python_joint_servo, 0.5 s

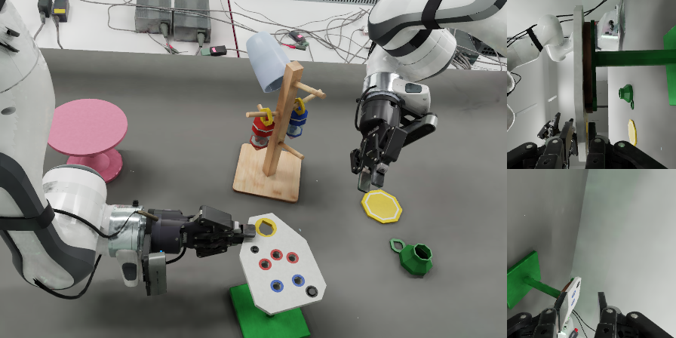R joints 41 35 -21 -99 53 65 101, 312 -155 234, -91 34 -26, -34 -22 91, 33. L joints -18 23 -14 -151 -116 97 -93, 255 70 163, -8 -100 1, 0 -1 -100, 19. Camera -116 197 787, 63 -19 -75, -13 -98 14
right.servo_j([0.716, 0.605, -0.359, -1.736, 0.920, 1.141, 1.757])
right.gripper.move(0.033)
left.servo_j([-0.307, 0.406, -0.239, -2.627, -2.024, 1.696, -1.623])
left.gripper.move(0.019)

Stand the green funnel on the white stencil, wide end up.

right.servo_j([0.825, 0.410, -0.369, -1.951, 0.537, 1.472, 1.200])
right.gripper.move(0.059)
left.servo_j([-0.302, 0.394, -0.230, -2.639, -2.012, 1.697, -1.627])
left.gripper.move(0.034)
